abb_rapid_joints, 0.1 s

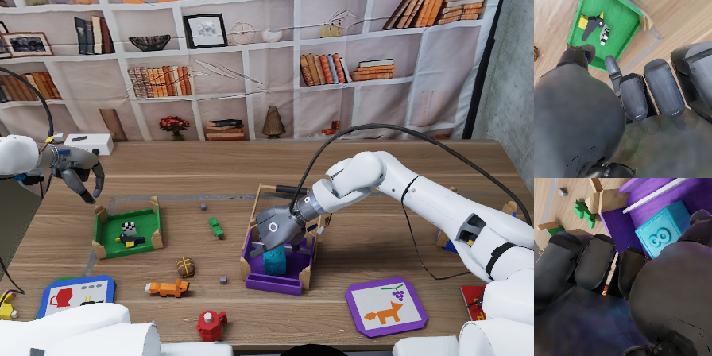R joints -3 -34 -62 -85 -94 59 -10, 515 11 80, 50 2 -86, 4 -100 1, 85, tips -73 -116 231, -74 -221 229, -28 -136 138, -7 -141 132, 7 -152 120. L joints 12 67 36 -65 18 -37 -42, 586 443 198, -18 0 -98, 98 1 -18, 16, tips -61 154 218, -61 178 218, -32 148 126, -15 158 120, 5 162 111. Camera -182 47 963, 73 -2 -68, -4 -100 -1
T_ROB_R: MoveAbsJ [-2.8,-34.5,-62.2,-85.2,-94.3,58.9,-10.4], vmax, fine, tool0;
T_ROB_R: g_MoveTo 85.5;
T_ROB_R: Set_thumb [-72.8,-116.0,231.2];
T_ROB_R: Set_index [-73.8,-220.6,229.0];
T_ROB_R: Set_middle [-28.2,-136.2,137.6];
T_ROB_R: Set_ring [-6.8,-140.8,132.4];
T_ROB_R: Set_little [6.8,-152.2,120.4];
T_ROB_L: MoveAbsJ [11.6,67.0,36.0,-64.9,18.3,-37.3,-42.1], vmax, fine, tool0;
T_ROB_L: g_MoveTo 15.8;
T_ROB_L: Set_thumb [-60.7,153.9,218.4];
T_ROB_L: Set_index [-60.6,177.8,217.8];
T_ROB_L: Set_middle [-31.6,148.0,125.5];
T_ROB_L: Set_ring [-15.5,157.6,120.3];
T_ROB_L: Set_little [4.6,161.9,111.2];

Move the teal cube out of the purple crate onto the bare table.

T_ROB_R: MoveAbsJ [-2.4,-34.9,-64.5,-85.0,-93.6,56.6,-10.4], vmax, fine, tool0;
T_ROB_R: g_MoveTo 84.9;
T_ROB_R: Set_index [-73.8,-220.7,229.0];
T_ROB_L: g_MoveTo 17.8;
T_ROB_L: Set_thumb [-60.2,154.8,218.0];
T_ROB_L: Set_index [-60.2,177.0,217.5];
